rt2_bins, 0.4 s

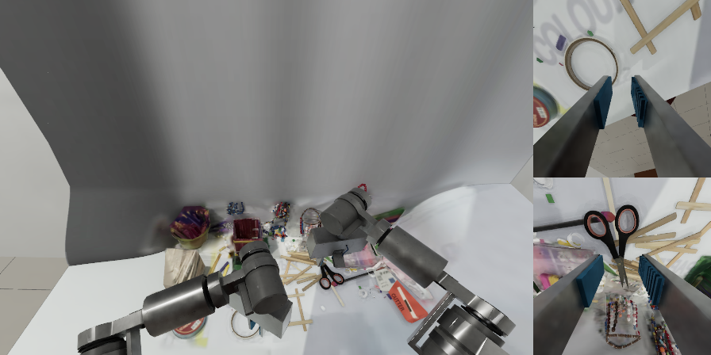R 482 -171 73, 17 4 -99, -17 98 1, 40. L 305 26 62, -1 1 -100, -50 -86 0, 21. Base. Camera 57 2 733, 77 1 -63, 1 -100 0

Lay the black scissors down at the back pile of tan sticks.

0 127 128 129 127 128 129 122 128 128 128 128 128 128 181 128 128 128
